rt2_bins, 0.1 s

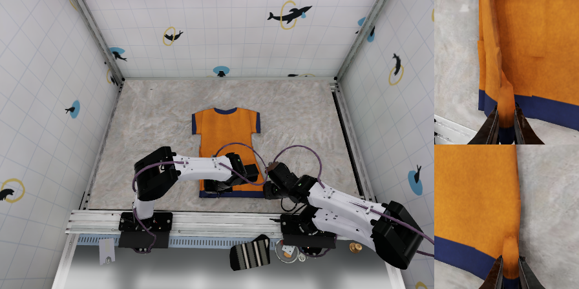R 132 -162 25, 29 31 -91, 17 -95 -27, 11. L 130 57 60, 16 36 -92, 11 -93 -35, 11. Camera -184 -4 949, 49 4 -87, 3 -100 -3

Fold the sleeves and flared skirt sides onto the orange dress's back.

0 128 128 128 128 128 128 255 128 128 128 128 128 128 255
